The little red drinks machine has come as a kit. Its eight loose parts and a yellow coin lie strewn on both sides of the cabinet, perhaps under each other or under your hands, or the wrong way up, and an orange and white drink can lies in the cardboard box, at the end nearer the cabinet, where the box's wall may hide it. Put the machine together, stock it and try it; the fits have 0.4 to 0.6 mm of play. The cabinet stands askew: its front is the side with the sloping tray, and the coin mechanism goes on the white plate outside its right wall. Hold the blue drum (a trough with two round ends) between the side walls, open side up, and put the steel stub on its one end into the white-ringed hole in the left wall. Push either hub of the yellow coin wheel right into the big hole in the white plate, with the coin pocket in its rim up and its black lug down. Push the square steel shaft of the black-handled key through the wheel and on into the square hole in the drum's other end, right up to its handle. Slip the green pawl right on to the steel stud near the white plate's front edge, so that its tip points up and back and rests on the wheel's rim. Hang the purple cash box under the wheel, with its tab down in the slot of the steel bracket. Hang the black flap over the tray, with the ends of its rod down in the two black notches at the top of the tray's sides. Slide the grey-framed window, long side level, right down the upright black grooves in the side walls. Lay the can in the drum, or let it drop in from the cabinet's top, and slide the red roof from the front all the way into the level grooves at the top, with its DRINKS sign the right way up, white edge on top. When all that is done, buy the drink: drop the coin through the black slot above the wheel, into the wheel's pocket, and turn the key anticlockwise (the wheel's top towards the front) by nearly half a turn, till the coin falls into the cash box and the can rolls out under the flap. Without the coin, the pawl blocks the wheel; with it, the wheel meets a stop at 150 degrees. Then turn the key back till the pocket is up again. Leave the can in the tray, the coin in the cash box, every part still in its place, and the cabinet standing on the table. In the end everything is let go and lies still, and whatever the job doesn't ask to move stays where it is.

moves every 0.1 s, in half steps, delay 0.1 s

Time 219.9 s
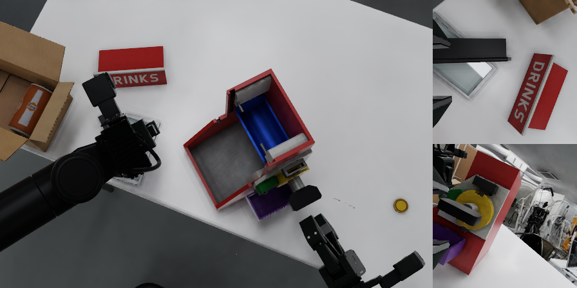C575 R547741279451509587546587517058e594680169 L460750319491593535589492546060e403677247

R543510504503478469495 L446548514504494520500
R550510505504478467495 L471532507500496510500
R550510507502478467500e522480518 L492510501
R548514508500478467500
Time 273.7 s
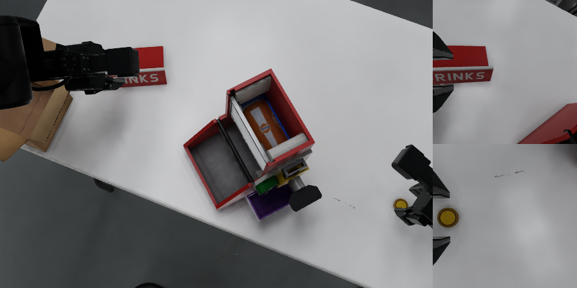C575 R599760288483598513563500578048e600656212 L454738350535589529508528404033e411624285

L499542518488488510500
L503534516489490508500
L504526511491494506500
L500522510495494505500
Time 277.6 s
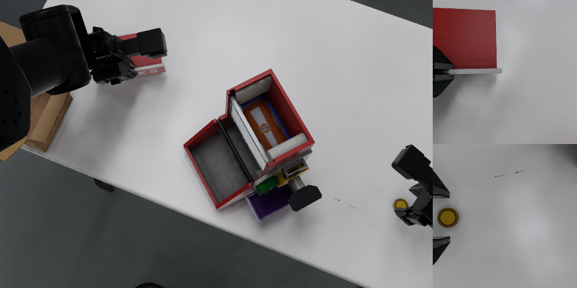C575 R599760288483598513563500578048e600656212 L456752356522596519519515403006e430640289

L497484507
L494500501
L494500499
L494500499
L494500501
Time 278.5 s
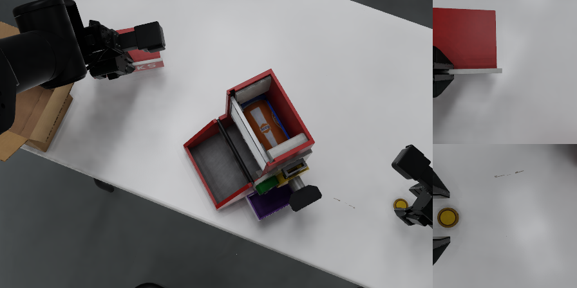C575 R599760288483598513563500578048e600656212 L456750357522596519520515403006e428635290

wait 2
L501484494502510502494
L502466487504520501494
L505440473506528497495
L507426460505532495494
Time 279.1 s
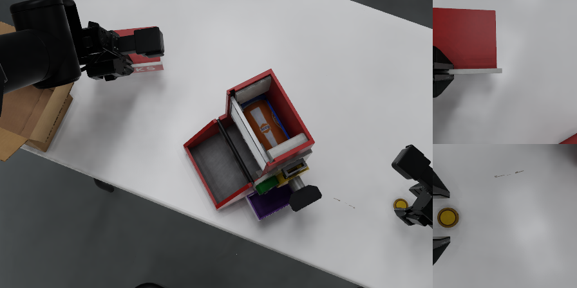C575 R599760288483598513563500578048e600656212 L456745353523595519506518402006e423629289

L509416448505534493495
L510412441506536491495
L510412431508534488495
L509414425508532488494
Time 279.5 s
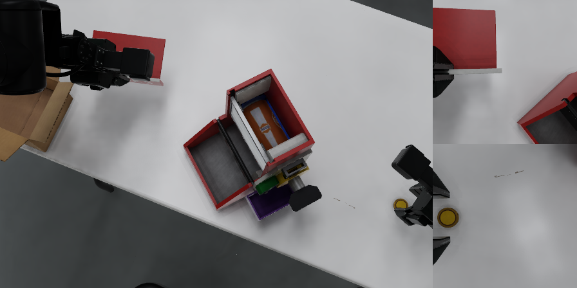C575 R599760288483598513563500578048e600656212 L457729341532594515482522404006e409616284

L512418419508530486494
L514420418505526485494
L519436425503522485494
L524446439504520487494e439506442
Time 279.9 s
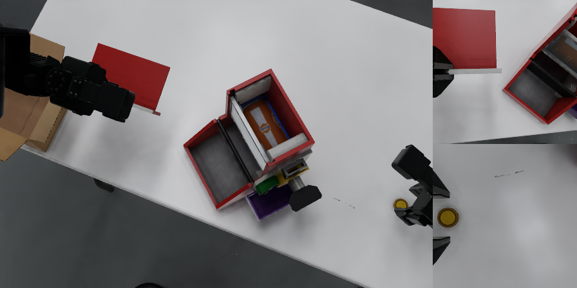C575 R599760288483598513563500578048e600656212 L459716324542590512465528411006e395609273

L524454441502520489495e450508448
L516470467503510491494
L527476467501514496494
L537480455498522498494
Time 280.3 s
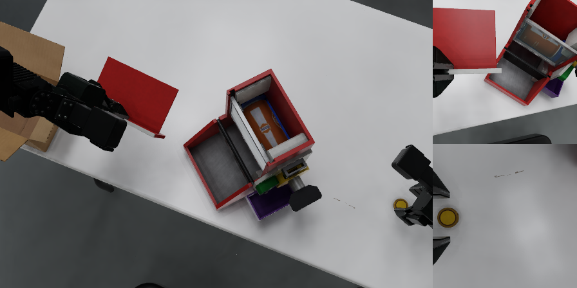C575 R599760288483598513563500578048e600656212 L463710315547588508457531415006e388609266

L541480448496526499494
L545486455495528505494
L555492454494532509495
L541496466495524507494
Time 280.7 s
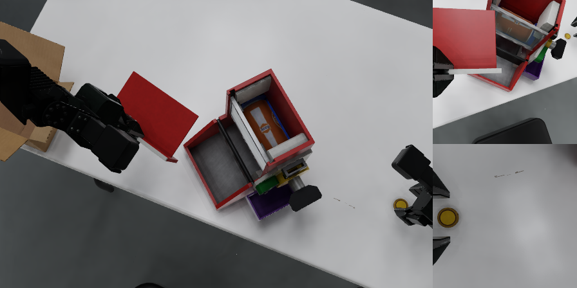C575 R599760288483598513563500578048e600656212 L472706306545589496440527424006e392605270

L539502469494524511495
L549504469493530516494
L560502473493534519495
L555508478494532523494
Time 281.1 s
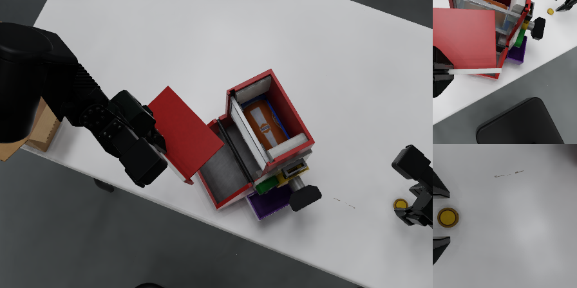C575 R599760288483598513563500578048e600656212 L480706301536592486427519434006e403601277

L549508487496530525495
L543508492498528525494
L528506495501518516494
L524506500499510508494
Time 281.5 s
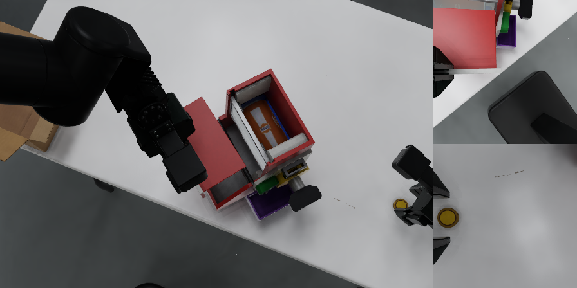C575 R599760288483598513563500578048e600656212 L489707299517596479413504450006e422597286

L519506507499504506495
L521504506501504506495
L517504505501504504495
L513504502
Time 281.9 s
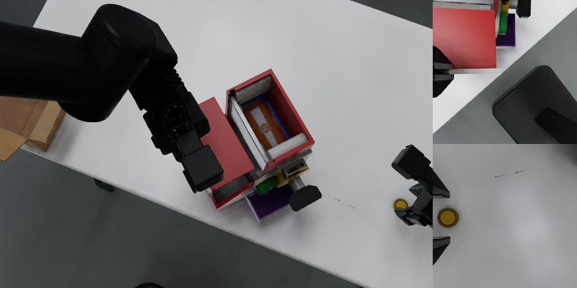C575 R599760288483598513563500578048e600656212 L492708300513597479412501452006e428597288

L511504502
L513504504
L515504505
L515504503
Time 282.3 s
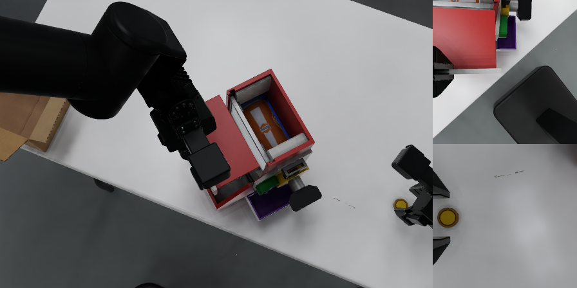C575 R599760288483598513563500578048e600656212 L494709301513597479412501452006e430598288

L508502501
L504500497
hold
hold
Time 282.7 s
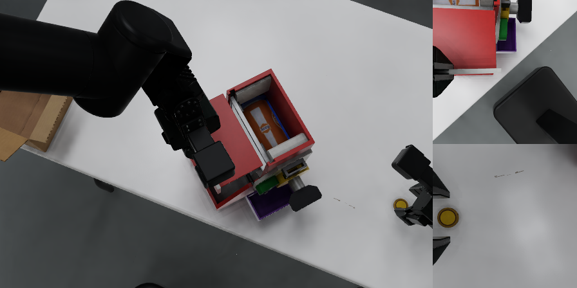C575 R599760288483598513563500578048e600656212 L495709302512597479412501453006e431598289

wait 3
L504500497498498502495
L506500497
L506500501500496500495
L506500501498494500494
L506500501
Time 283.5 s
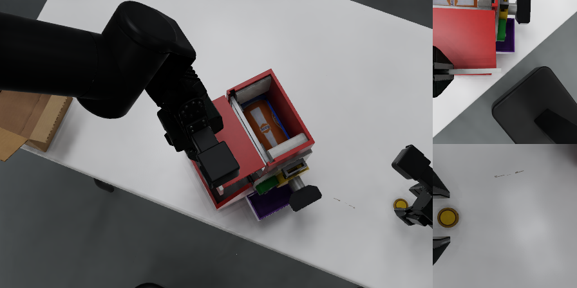C575 R599760288483598513563500578048e600656212 L497709301512597478413500450006e432598289

L505500503
L505500505
L507500507
L507500505
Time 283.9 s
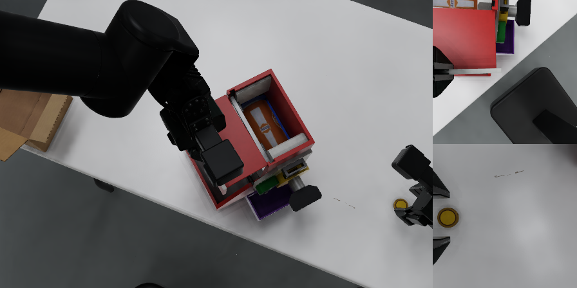C575 R599760288483598513563500578048e600656212 L497709302512597477413499450006e433599289

L506498501
L506498499
L508498497
L508498499502502500495
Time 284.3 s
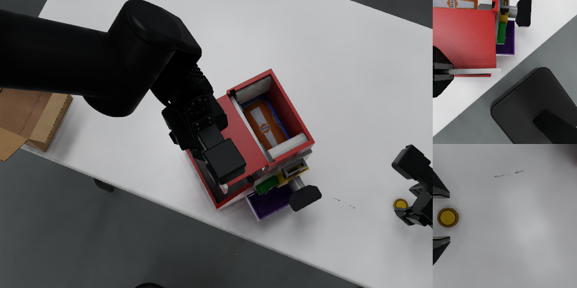C575 R599760288483598513563500578048e600656212 L498709302512597478414499450006e433599289

L506498501
L504498501500504498494
L505496503500506498494
L505498505
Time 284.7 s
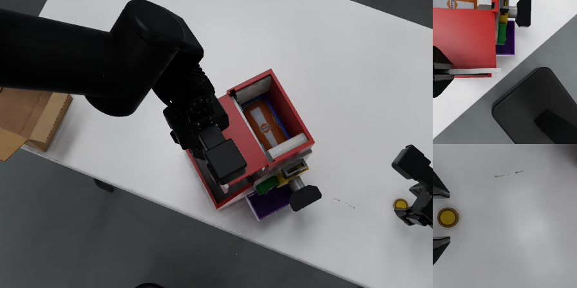C575 R599760288483598513563500578048e600656212 L498709302511597478412499452006e434599289

L505500505
L505500503
L504500501
hold
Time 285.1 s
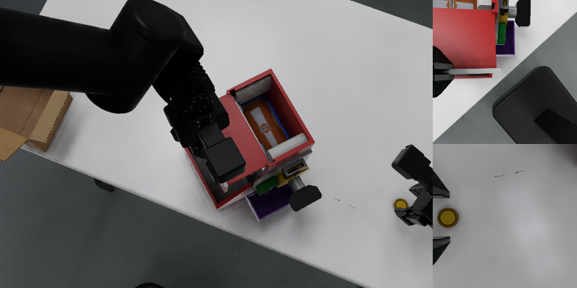C575 R599760288483598513563500578048e600656212 L498710303511597478412500453006e435599290

hold
L509500506
L518500509
L524500512
L527500515
L529500517
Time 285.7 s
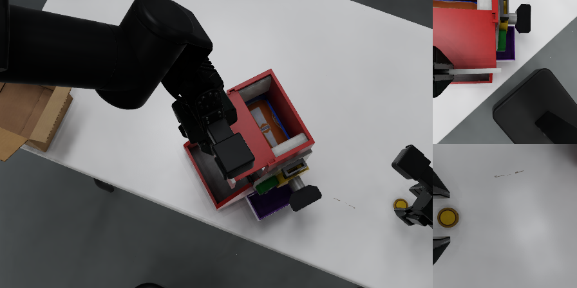C575 R599760288483598513563500578048e600656212 L502710305512597478412500453006e437600290

L531500517
L531500515
L529500515
L529500515
